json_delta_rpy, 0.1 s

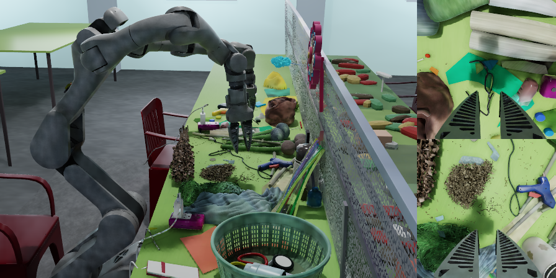R 501 -16 149, 11 -7 -99, 92 40 7, 37. L 503 665 86, 0 24 -97, -98 -21 -5, 44. Camera 546 -1769 827, -9 93 -34, 100 10 0

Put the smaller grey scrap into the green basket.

{"right": {"position": {"x": -5.4, "y": 26.3, "z": -5.7}, "rotation": {"roll": -0.1, "pitch": 1.1, "yaw": 5.7}, "grip": 0.32}, "left": {"position": {"x": 0.6, "y": -0.3, "z": 0.9}, "rotation": {"roll": -0.1, "pitch": -0.2, "yaw": 0.0}}}
